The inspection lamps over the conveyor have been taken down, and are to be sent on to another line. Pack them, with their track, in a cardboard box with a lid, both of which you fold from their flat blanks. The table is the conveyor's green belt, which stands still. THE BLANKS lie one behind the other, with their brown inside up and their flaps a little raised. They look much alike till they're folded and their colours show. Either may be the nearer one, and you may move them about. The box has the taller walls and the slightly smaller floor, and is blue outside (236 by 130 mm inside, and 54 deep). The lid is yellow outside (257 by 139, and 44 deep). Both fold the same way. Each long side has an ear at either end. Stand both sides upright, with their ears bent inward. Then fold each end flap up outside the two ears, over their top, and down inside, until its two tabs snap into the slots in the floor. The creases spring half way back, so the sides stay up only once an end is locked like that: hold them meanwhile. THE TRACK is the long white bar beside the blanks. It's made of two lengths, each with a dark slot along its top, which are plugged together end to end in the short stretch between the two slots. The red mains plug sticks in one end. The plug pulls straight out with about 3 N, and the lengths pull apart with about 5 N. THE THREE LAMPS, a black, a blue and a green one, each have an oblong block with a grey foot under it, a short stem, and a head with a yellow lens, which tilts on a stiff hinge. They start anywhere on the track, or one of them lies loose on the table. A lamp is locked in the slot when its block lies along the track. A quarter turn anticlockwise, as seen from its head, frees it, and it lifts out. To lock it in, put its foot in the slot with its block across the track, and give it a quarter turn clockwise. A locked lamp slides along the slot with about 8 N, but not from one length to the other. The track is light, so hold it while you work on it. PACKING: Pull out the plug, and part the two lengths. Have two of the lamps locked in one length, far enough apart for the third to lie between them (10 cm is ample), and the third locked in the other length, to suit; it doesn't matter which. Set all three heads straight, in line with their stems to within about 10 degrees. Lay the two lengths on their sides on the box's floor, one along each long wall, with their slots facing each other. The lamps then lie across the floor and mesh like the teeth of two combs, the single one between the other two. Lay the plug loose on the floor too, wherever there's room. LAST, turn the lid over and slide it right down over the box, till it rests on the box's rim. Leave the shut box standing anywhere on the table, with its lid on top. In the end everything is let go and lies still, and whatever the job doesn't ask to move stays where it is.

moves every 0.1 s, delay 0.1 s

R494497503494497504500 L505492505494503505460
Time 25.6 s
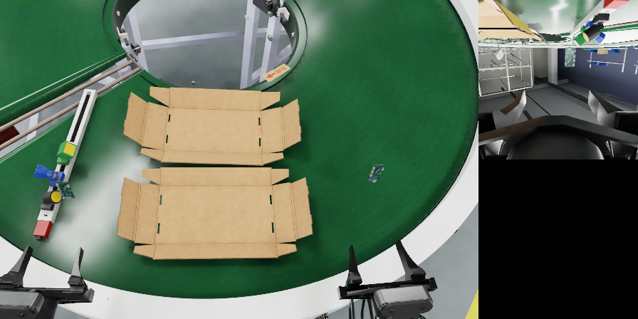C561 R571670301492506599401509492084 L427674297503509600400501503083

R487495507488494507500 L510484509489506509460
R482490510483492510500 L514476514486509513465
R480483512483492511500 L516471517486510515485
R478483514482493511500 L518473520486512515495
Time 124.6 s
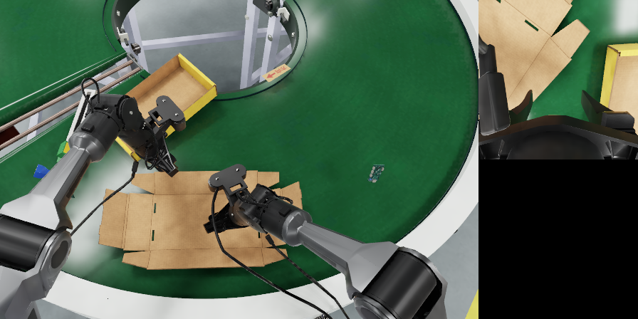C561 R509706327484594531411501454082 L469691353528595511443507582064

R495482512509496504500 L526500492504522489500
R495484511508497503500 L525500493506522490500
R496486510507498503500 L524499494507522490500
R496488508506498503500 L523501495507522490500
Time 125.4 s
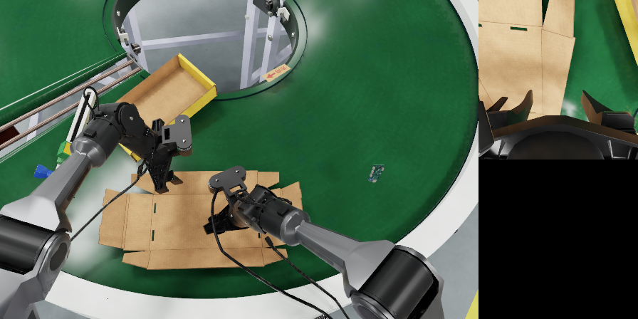C561 R509708326485595529410500456082 L476693350539592507490497599064

R497486509507497502500 L514510501500504492500
R497486509507498503500 L514511501500504492500
R497486509507498503500 L514512502499503493500
R497485509507498503500 L513509502498501493500
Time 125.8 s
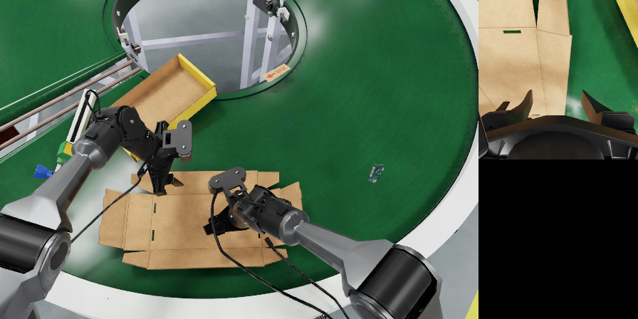C561 R509708326486595528410500456082 L477696350541591506497494600064

R497485509507497503500 L512506502498499493500
R497485509507497503500 L512504501497498493500
R497485510507497502500 L512503501497498493500
R497485510507497502500 L512503501497498493500
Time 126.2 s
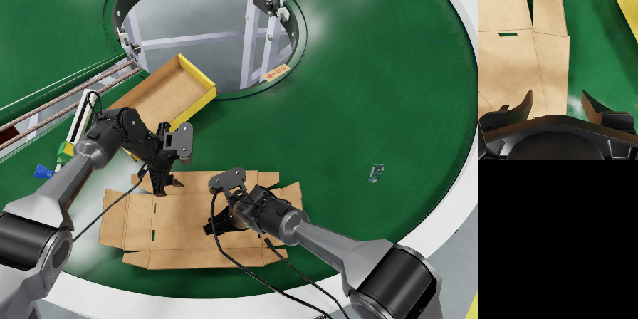C561 R509709326486595527410499456082 L477697350541591506499494600064

R497485510508497502500 L512503501497498493500
R497484510508497503500 L512502501497497493500
R497484511508497503500 L512502501497497493500
R497484511508497503500 L512502501497497493500
R497484511508497503500 L512503501497497493500
R497484511508497503500 L512502501497497493500
R497483511508497503500 L512502501496497493500
R497484511508497503500 L512502501496497493500
R497485510508497503500 L512502500497497493500
R497484510508497503500 L512502500497497493500
R497484510507497503500 L512502501497497493500
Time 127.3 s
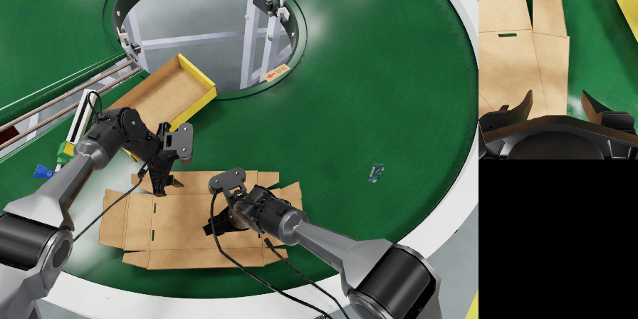C561 R509709326486595527410499456082 L477697350541591506499494600064

R498485510507497502500 L512501501497497493500
R498485510507497502500 L512501501497497493500
R498485509507498503500 L512501501497497493500
R498485510507498503500 L512501501497497493500
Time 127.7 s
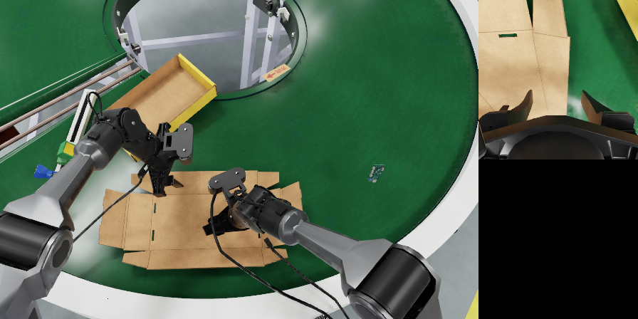C561 R509709326486595527410499456082 L477697350541591506499494600064

R498485510507498502500 L512501501497497493500
R498485510507498502500 L510501501497498494500
R498485509507498503500 L507500501498498495500
R498485509507498503500 L504499501499499497500
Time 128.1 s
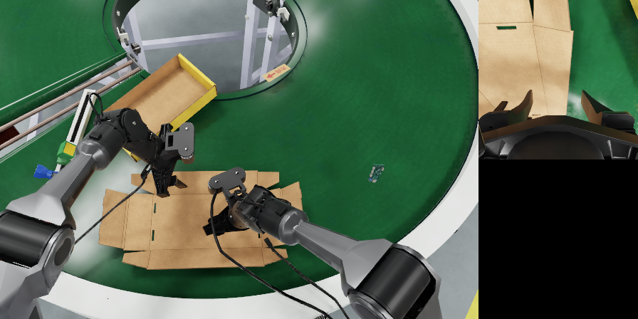C561 R509709326486595528410499456082 L479698350544590505497496600064

R497485509507498503500 L503498501
R498485509507498502500 L502498501
R498485509507498502500 L502498502
R496483513510496504500 L506503503500499497500
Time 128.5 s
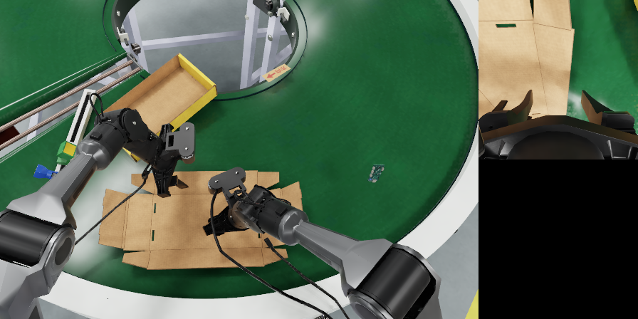C561 R509709326486595528410500456082 L480698350545589505497497600064

R494481517514495506500 L509508503500499496500
R494487516513495505500 L510513503500499497500
R495493513510496504500 L510517501
R500498507506497502500 L508519499
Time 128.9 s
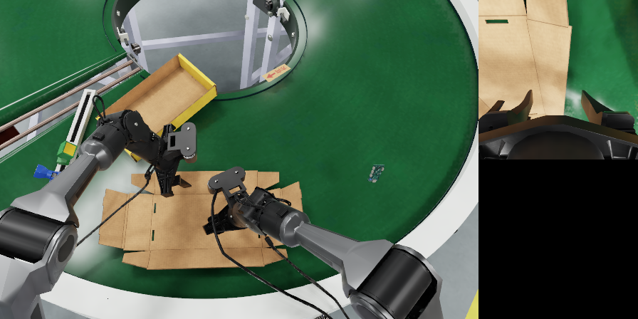C561 R508709328483593532411500454082 L481701351547588506495496600064

R504503502504498500500 L506520498
R507507500502499498500 L504520498
R507508499501499497500 L503520498
R508509498500499497500 L503514498
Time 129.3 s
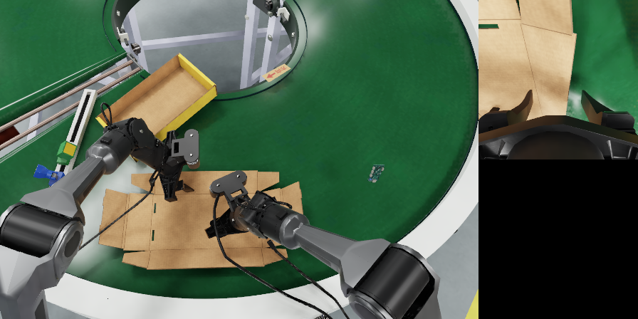C561 R510712327485594531411501455082 L482708351547588506495496600064

R511513495499498495500 L503507498
R510512496499498496500 L504500493498501499490
R510511498500499497500 L504498488498501498490
R510511498500499497500 L504493485497501499485
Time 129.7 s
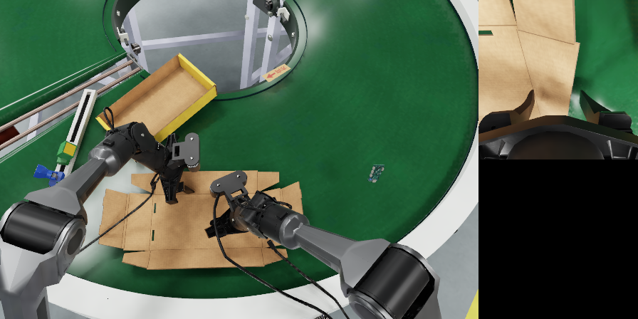C561 R510712327485594531411500455082 L482710350547588505495497600054

R509511499500499497500 L504487484498501499490
R509510499500499497500 L503487484498502499483
R509510500 L501493481497502500487
R509509500501500498500 L500502474495503501488
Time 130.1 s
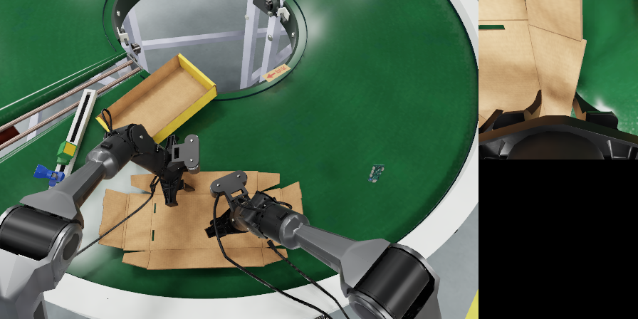C561 R510712327485594531411500455082 L482707349548588507495495600033

R509509501 L500509468493503502494
R509509501 L500513463491504502500
R508509501 L500517459490504502500
R508509501501499498500 L501518462489504502500
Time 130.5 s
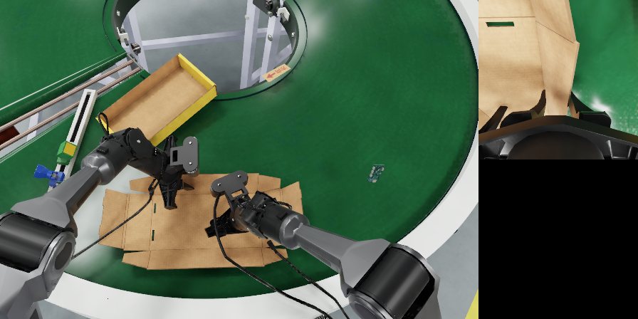C561 R510712327485594531410500456082 L482706345547588508495493600028

R508509501501499498500 L502515470490504502500
R508509502501498497500 L502507481494503501500
R509509501501498497500 L502502491496502500487
R509510500501498497500 L503501495497502500487
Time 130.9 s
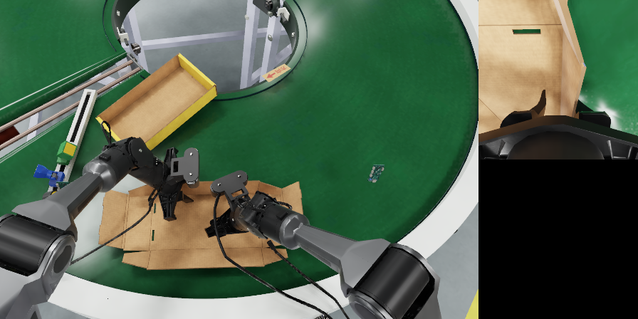C561 R510712327485594531410500456082 L482709341546588504496497600018

R509510499501498497500 L503501495497501500494
R509510499500498496500 L503500498497501500491
R509511498500497496500 L503499500498501499492
R510511498500497496500 L503498501
